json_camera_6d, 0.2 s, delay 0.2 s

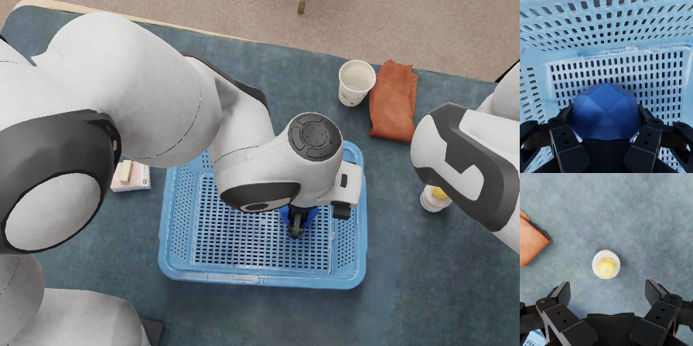R 334 0 892, 0 35 94, 60 75 -28, 85. L 71 66 986, 0 34 94, -17 93 -34, 64. Camera 989, 0 -34 -94
{"right": {"position": [0.334, 0.000, 0.892], "rotation": [0.799, -0.564, 0.207, 0.601, 0.749, -0.279], "gripper": 0.085}, "left": {"position": [0.071, 0.066, 0.986], "rotation": [0.985, 0.160, -0.063, -0.172, 0.925, -0.338], "gripper": 0.064}}

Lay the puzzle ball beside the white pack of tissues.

{"right": {"position": [0.333, 0.000, 0.892], "rotation": [0.799, -0.564, 0.207, 0.601, 0.750, -0.278], "gripper": 0.085}, "left": {"position": [0.067, 0.058, 0.968], "rotation": [0.985, 0.160, -0.062, -0.171, 0.924, -0.341], "gripper": 0.024}}
